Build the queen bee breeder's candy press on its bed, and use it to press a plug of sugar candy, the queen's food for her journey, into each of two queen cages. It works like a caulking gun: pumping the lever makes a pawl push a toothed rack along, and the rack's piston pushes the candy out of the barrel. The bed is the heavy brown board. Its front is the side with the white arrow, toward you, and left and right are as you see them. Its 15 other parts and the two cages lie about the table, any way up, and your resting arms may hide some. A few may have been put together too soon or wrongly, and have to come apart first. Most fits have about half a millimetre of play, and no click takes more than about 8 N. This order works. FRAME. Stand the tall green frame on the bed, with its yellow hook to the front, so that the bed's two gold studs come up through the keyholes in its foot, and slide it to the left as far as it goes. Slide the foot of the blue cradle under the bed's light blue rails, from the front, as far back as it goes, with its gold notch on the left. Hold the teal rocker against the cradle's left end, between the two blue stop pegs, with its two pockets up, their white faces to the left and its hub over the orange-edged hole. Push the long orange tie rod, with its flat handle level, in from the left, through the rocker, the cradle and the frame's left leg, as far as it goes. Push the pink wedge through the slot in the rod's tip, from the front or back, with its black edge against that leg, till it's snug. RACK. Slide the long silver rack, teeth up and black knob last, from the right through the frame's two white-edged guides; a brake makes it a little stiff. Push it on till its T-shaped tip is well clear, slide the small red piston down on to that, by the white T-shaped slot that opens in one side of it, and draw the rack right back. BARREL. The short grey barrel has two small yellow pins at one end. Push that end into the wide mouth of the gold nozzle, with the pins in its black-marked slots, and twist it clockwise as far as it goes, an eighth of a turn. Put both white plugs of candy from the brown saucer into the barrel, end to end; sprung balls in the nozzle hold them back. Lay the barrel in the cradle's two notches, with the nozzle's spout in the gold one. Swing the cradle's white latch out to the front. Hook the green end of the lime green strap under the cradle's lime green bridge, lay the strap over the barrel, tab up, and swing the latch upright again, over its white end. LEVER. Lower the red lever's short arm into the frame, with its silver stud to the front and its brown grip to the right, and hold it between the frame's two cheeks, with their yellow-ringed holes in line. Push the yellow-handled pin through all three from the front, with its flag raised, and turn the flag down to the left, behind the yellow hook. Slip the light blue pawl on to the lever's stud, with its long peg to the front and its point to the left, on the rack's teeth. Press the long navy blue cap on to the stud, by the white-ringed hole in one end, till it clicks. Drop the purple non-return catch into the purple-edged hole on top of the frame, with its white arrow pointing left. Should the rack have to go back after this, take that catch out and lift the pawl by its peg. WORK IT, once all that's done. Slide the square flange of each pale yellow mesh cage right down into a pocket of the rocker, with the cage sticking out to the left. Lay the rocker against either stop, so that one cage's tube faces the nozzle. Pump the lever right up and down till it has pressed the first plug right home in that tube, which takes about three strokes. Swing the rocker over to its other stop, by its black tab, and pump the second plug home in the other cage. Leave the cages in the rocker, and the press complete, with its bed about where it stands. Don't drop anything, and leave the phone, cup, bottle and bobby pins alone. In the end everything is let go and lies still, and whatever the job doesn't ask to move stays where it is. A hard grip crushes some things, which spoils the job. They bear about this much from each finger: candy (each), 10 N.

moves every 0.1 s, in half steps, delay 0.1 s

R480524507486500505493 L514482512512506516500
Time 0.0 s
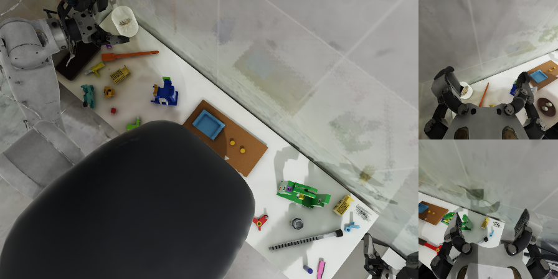C580 R607683224529522593595502470121e521700140 L439681364586525545546501411121e391704269

R462548515471502508493 L526464526522510531500
R434576525456500514460 L548450519536520543493e445458571
R419592531448500517460 L561452510543526553493e433442575
R411600534446500517460 L566474479542534556469
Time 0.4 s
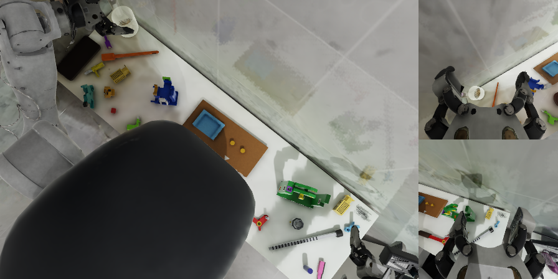C580 R599695227528545584594502467092e521697137 L445675368582538543535527410117e384698279

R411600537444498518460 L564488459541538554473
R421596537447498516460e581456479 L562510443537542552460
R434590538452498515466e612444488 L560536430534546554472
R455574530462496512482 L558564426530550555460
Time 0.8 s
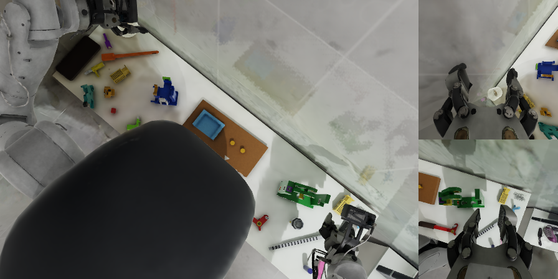C580 R584715233522577560593501464034e530690133 L458672360575555536495560420074e368680289

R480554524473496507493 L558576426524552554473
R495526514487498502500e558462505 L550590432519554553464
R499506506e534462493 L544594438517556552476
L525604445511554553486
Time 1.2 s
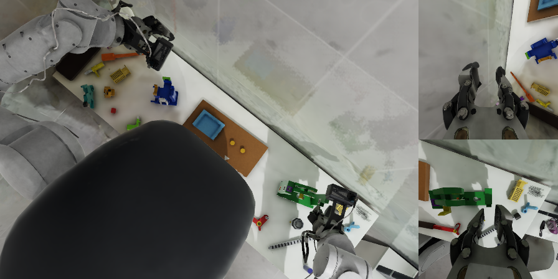C580 R580724237518586547594500465022e546683134 L470687347561576523445562444029e361654300

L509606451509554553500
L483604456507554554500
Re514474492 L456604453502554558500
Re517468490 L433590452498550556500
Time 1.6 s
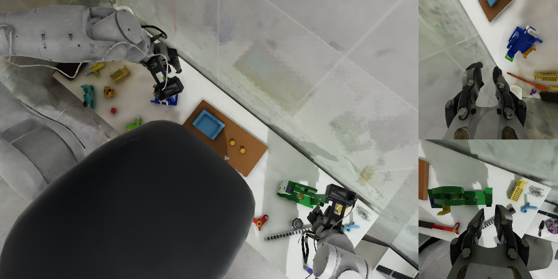C580 R580724237517586547594500465022e547681134 L470708337535593509410536478021e374625315

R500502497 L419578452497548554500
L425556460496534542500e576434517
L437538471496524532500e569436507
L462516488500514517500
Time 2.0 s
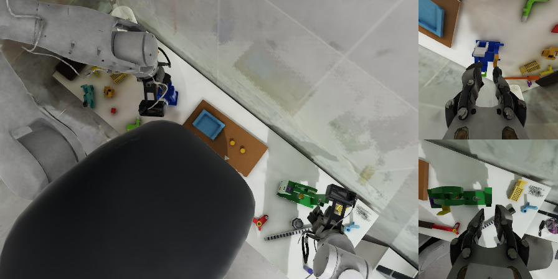C580 R580724237518587547594500465022e549678133 L456721328504600501400504506021e389611321

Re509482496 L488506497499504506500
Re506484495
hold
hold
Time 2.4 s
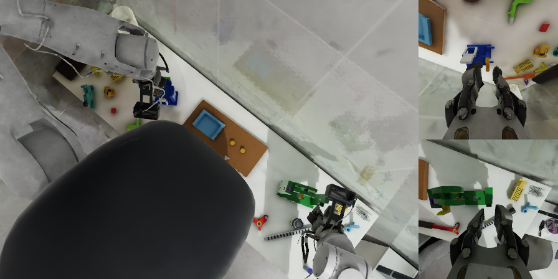C580 R580724237517587547594500465022e550676132 L453723328499600500400499510021e393608321

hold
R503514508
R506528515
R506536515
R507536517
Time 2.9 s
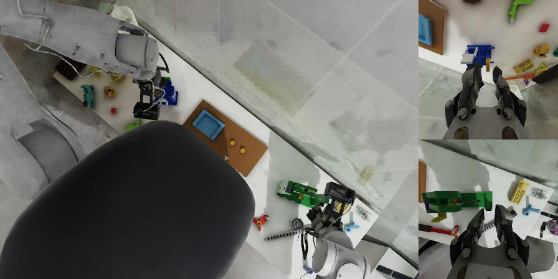C580 R581728239517586547594500465022e552676133 L453723327499600500400499510021e393608322

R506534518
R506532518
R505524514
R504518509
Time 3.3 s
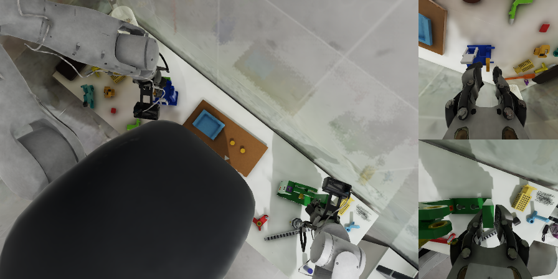C580 R582734242517587547594500465022e554677136 L453723327499600500400499510021e393608322

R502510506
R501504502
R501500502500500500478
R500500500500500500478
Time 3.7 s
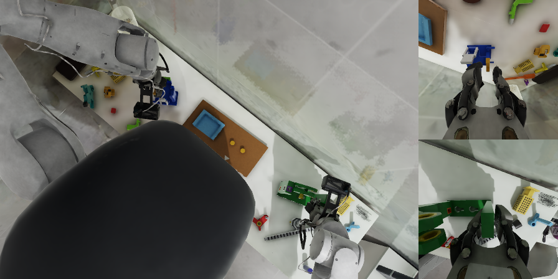C580 R582736243517587547594500465017e555677137 L453723327499600500400499510021e393608322

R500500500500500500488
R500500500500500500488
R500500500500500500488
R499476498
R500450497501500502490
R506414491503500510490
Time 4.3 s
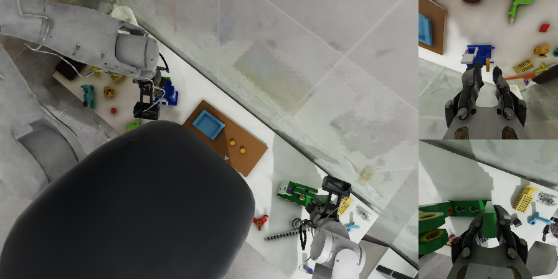C580 R582733243517587546594501465013e555677137 L453723327499600500400499510021e393608322

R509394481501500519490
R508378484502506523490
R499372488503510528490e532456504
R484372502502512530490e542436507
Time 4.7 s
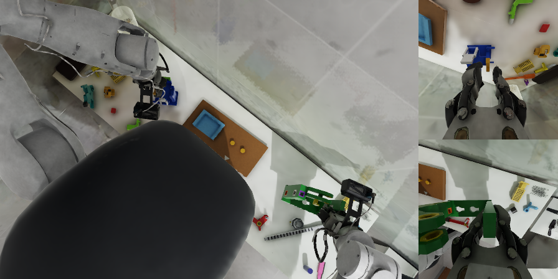C580 R580713239502589546591518463013e558672137 L453723327499600500400499510021e393608322

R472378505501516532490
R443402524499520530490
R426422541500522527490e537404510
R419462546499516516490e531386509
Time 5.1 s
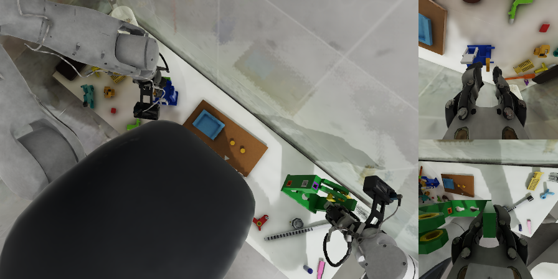C580 R570691243485587548577540451013e566659140 L453723327499600500400499510021e393608322

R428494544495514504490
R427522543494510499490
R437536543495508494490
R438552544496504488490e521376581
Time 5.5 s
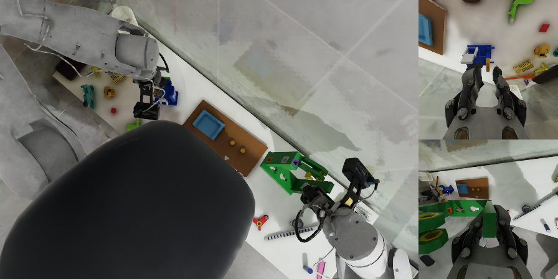C580 R556689253487586549570543442013e571635146 L453723327499600500400499510021e393608322

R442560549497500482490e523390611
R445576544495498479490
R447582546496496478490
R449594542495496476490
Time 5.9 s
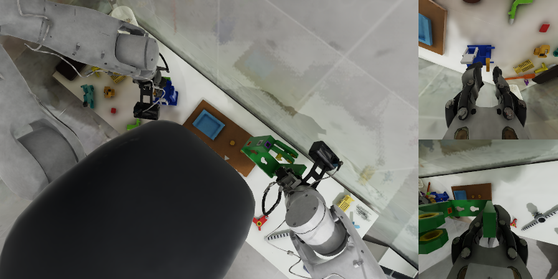C580 R546701265501587550573533440013e576617168 L453723327499600500400499510021e393608322

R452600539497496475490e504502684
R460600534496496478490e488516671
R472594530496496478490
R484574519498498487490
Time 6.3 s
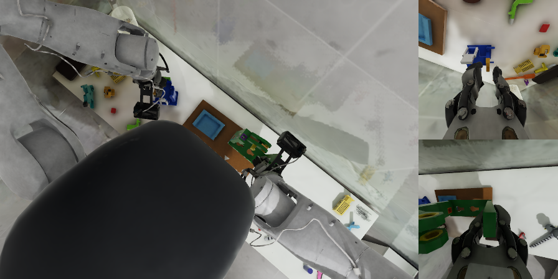C580 R539720273517586549578519440013e577618199 L453723327499600500400499510021e393608322

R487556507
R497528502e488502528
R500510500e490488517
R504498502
